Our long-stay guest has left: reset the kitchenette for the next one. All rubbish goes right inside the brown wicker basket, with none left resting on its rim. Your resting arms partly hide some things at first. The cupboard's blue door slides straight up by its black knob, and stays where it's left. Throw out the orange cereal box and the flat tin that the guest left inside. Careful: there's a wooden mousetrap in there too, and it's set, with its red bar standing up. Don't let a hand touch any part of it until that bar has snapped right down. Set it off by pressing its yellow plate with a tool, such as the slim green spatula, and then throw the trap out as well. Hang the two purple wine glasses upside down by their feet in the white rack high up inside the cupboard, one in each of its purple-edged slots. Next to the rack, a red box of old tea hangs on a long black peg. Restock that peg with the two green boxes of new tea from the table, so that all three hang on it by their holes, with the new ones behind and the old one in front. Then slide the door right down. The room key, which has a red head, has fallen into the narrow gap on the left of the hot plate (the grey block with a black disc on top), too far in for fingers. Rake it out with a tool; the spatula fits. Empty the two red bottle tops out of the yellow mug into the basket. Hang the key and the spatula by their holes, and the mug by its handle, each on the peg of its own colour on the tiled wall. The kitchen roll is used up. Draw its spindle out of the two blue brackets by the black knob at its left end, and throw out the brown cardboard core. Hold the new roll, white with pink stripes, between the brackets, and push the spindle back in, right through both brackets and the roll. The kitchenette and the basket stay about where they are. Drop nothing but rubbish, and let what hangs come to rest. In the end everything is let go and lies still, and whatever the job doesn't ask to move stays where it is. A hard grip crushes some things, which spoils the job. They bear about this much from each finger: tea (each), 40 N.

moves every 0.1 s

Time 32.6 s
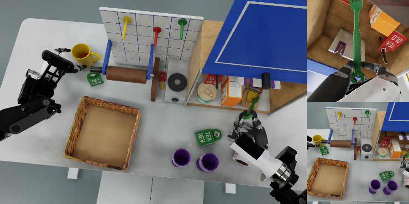C571 R563652295504474596414548517010e605622187 L433679351561556555433500574076e391618258

R501508503 L510505507
R501507503 L507504505
R501509502 L506503504
R502507501 L506503504e505510500
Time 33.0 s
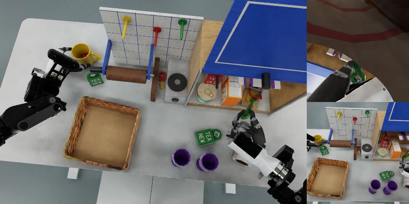C571 R563654296504473596414548517010e604624188 L436680354562556555433500575076e394620260

R502504500 L506503504e505510499
R500498496 L503505501500499499460
R498493492 L501502500500500500460
R496492485 L500501500500500500460
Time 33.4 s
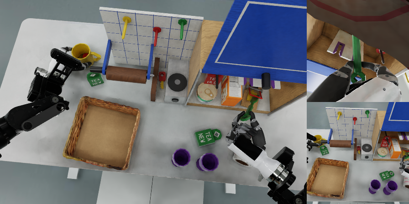C571 R562652294504473596414548517010e605622186 L437681354562556556433500574063e395622259

R494494479 L500500500500500500460
R494495475 L500500500500500500460
R494495475
R493496475 L499491500
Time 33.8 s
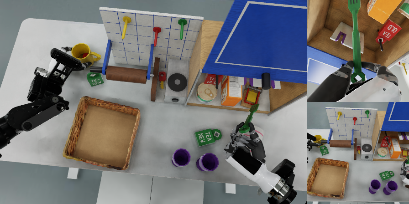C571 R559649285504473596414548518010e606617181 L437681354562556555433500574063e395622259

R493496475 L497483500
R496498484 L498485501e494496497
R500501494 L498485501
L498485500
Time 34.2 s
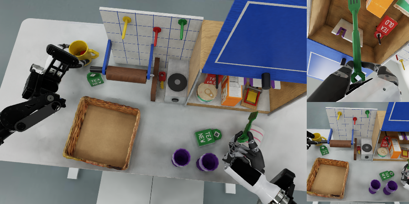C571 R557648280504474596414548517010e606612178 L436675354562556555433501574063e393620259

L497482502
L498488502
L499491501
L499490500
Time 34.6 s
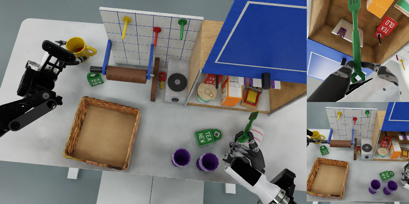C571 R558648280504474596414548517010e606612178 L436671354562556555433500574063e391617258

L499489501
L499491501
L499492501
L499492501
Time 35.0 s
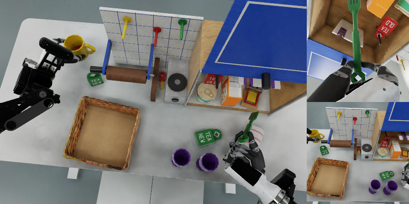C571 R558648280505474596414548517010e606612178 L435668354562556555433500574063e390616258

L499492501
L500493500
L500495500
L500497501
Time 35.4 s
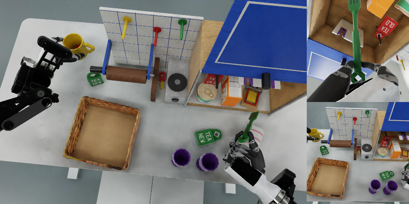C571 R558648280505474596414548517010e606612178 L435667354562556555433500574063e390614258

L500498501
L500498501
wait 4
R496491499497499502493 L503486497499501495490
R492481498495498505493 L506473494498502490490
R486481497493497506493 L508465493498503489490
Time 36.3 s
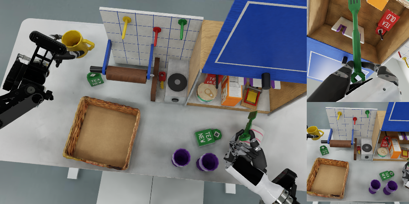C571 R556643280505479598411544514010e607608179 L437659353568551553435509575063e387612256

R484486499492497507493 L509466491497504489490
R482486500493497508493 L509466490496503490490
R481486503494497508493 L510468488496503490490e491476494
R479487504494497509493 L514469486496504490490e492475494
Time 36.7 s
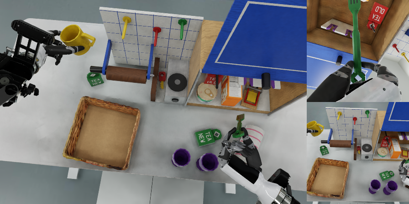C571 R549638280504491599406533507010e608605180 L442647348578542546442525577063e383605253

R479486505494497510493 L512468485497505491490
R486489504497498506493 L508480490498503494490
R485489506497498506493 L509485488497502495490
R480490508494499510493 L517483480495504492490
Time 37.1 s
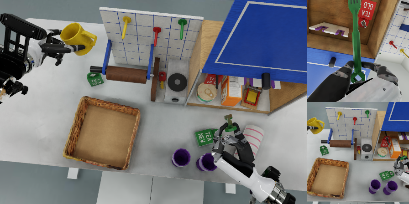C571 R543635283503500600403523503010e608609183 L447638342585536539449535578063e381600251

R477486508495498511493 L518479478496505491490e495482492
R476486510495498511493 L517486476496505491490e494482490
R476487511495499510493 L518488474497505491490
R475485512496499511493 L520491472496505490490
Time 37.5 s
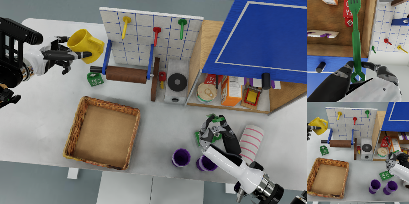C571 R534631287502511599400508501010e607618189 L455631331592525531461547579063e379595247

R483488508498499507493 L512496483497503494490
R483489511499500507493 L511501482497503494490
R479491515496501509493 L516502473496504491490
R475487518496501512493 L518505468496504491490e495494489
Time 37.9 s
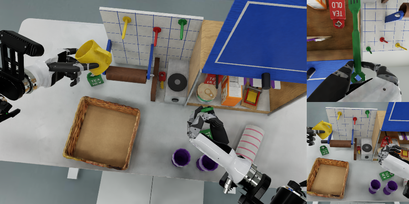C571 R527629292502517598400496503010e603627197 L461631322596514526471555578063e377595244

R482488511499501508493e484526518 L510504480497503494490e497494493
R484490513500502506493e481527517 L509506480497503494490
R481495518499503508493 L512508474497503491490
R477493521499503509493 L515514466495505490490
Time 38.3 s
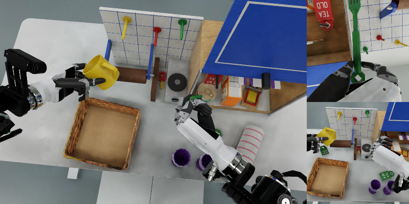C571 R520627298504520598401486507010e596638205 L466632312598503520482561577063e375594240

R484493514500502506493 L508511478496503494490
R486494516503503505493e476520514 L506513479496502494490
R485501522503505505493e469523515 L508515473496503491490
R481503525502506506493 L509521466494504490490
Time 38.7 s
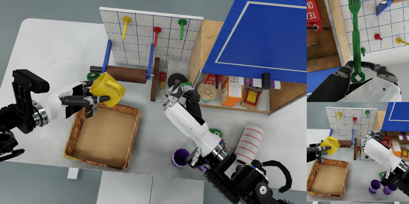C571 R515627306510518598403480514010e586645212 L470637302598492516493566575063e374595238

R486498516502504504493 L504514478495503494490
R490499513503503503493 L501516479494503495490
R491504516505505502493 L501518474494503492490
R491507518504505501493 L500524468493503491490
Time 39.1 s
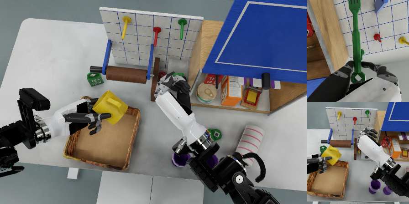C571 R512629313516514598405476519010e578650216 L470643293598482512504571570063e373596236

R491507517505505501493 L497524469492503492490
R492508518507506500493 L495524470490504493490
R493511517506506500493 L495516484488498493490
R494511515506505500493e489499513 L497508496486492493490
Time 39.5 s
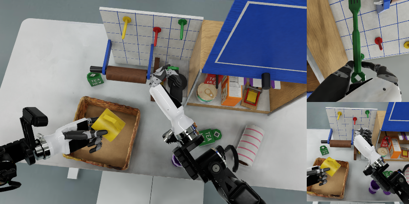C571 R509633320525506597407475526010e572652219 L468650285595474517512580559063e373597234

R495506508503503500493e499496513 L500502500485491493490
R499498504 L501501500485491493490
R498496501 L502500500485491493490
R499498500 L502499500485491493490
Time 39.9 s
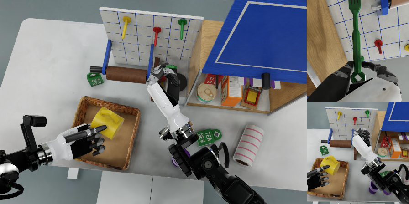C571 R509634321527504596407474527010e572651222 L468650286588471537513590542063e373598234

R499499500e506495506 L501499500486492492490
Re507493507 L500500501486492491490
R501496502 L499500502486493491490
L499500501486494490490
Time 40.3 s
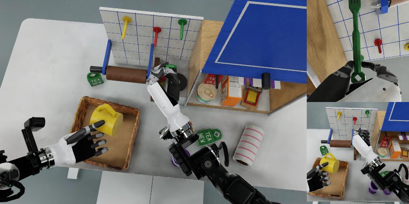C571 R509634322527504596407474527010e573649223 L467650287579469554521595524063e373598234

L499500501486493489490
L498501501486493490490
Re507494506 L498500500486494489490
Re507493507 L498500500487494488490
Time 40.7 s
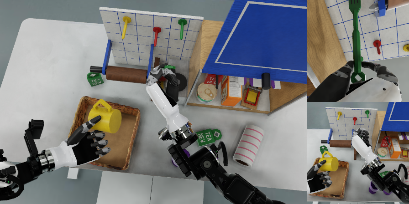C571 R508634321527504596407474527010e574649224 L466650288567470568534594507063e372598234

R502498501 L496502501488495487490
L495503501488496486490
L494504501488496486490
L495503500488496486490
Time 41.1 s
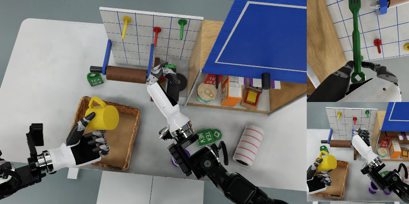C571 R509634321527504596407475527010e574648225 L464650290556470577553585495063e372600233

L495504499489496485490
Re505494506 L495504499491497484490
Re505494506 L495505498492498485490
R501497501 L495505498494498486490
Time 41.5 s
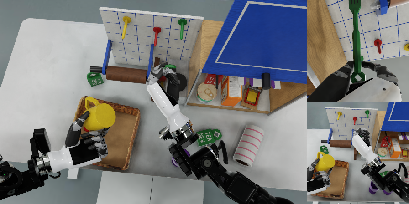C571 R509634322527503596407475527010e576647226 L461650290545468583571569488063e373603234

L496504498495499489490
R499502499 L497504497495499489490
L496503498495499487490
L497505497495499489490
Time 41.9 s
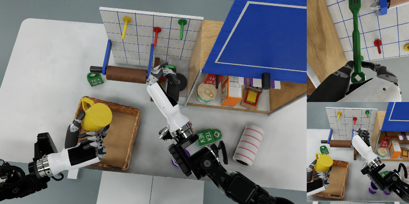C571 R509634321527504596407475527010e576647226 L459651290539467586581557485063e373607234

L499504498497500495490
Re503496504 L501502498
Re503496504
R501498501
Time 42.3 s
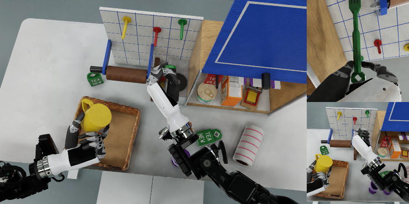C571 R509634321527504596407475527010e576646227 L459652290537468587583553484063e373609234

hold
hold
hold
hold
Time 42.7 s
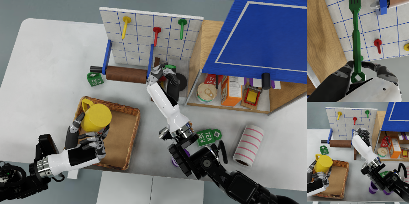C571 R508634321527504596407474527010e576645227 L459652289537467587583553484063e373609234

hold
hold
R501505508498499500493
R502511516495498500493
R503511519494499500493
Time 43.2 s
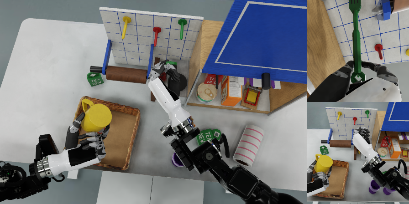C571 R509636326525507596407475526010e576644229 L459652289537468587583553484063e373609234

R502513519493499500493
R502518519491499500493
R502523518490499499493
R502527517489499498493
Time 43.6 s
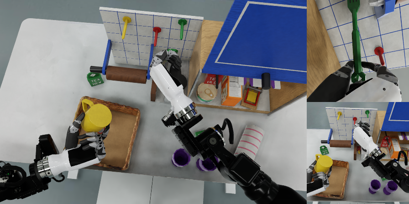C571 R510635332523512597407473526010e575643233 L459652289537468587583553484063e373609234

R503532516487499498493
R503538515486499498493e492503502
R503542514485499497493e490505500
R500544506487499496493
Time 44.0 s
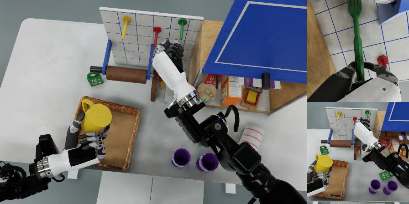C571 R511637340522520596407474527004e572642235 L459652289537468587583553484063e373609234

R499538501490499497500
R499542499491499497500
R500545498491500497500
R500545492488500496500
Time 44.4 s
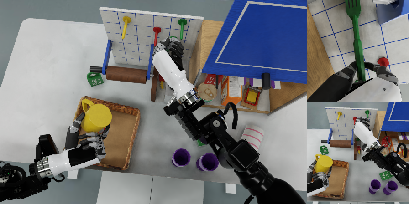C571 R511638341522519596408472526003e571642236 L459652289537468587583553484063e373609234

R499546486486499496500
R497544480483498496500e501512484
R496543475481497497500e501513482
R492543469480496498500
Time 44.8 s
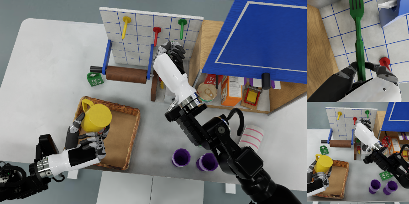C571 R512638336521527594408474529004e572644232 L459652289537468587583553484063e373609234

R492543467479497498500
R493543467478497497500
R493543466478496497500
R492544465478496498500e497512483
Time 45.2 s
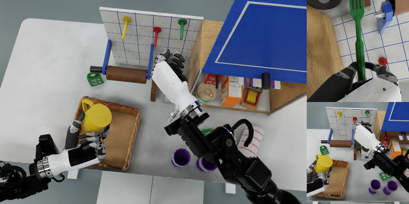C571 R511639329520538590408476530004e574645230 L459652289537468587583553484063e373609234

R500500500500500500499
R500500500500500500499
R498514498495499499499
R500507501
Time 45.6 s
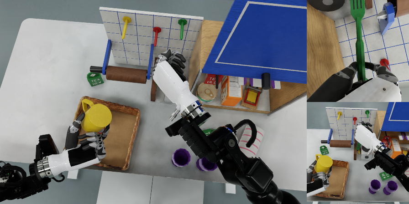C571 R512639328521541589408478532004e574645230 L459652289537468587583553484063e373609234

R500502501
R499502500
R499502500
R499502499 L499496508501501503490
R499502499 L499491516503502506490
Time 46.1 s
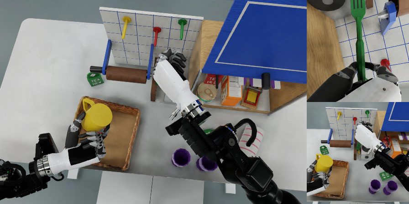C571 R512639329521541589408478532004e574645230 L459651291540469586582555483063e373608234

R499502499 L500483527506501509490
R499502499 L502480532507501511490
L508476530510500513490
L512476527512498514490
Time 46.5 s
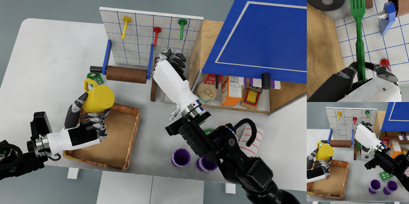C571 R512639329521541589408478532004e574645230 L461646301545468584572568487063e374603236

L515478520512498515490
L515481515511498515490
L514483511510499514490
L513485509510499515490
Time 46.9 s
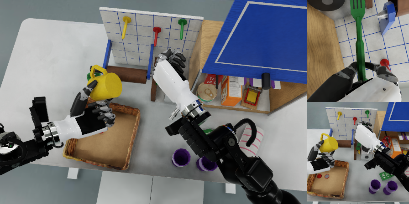C571 R512639329521541589408478532004e574645230 L467639308551467580553585501063e375601240

L512486508510499515490
L512486508510500515490
L511488509511500515490
L510488509511499515490
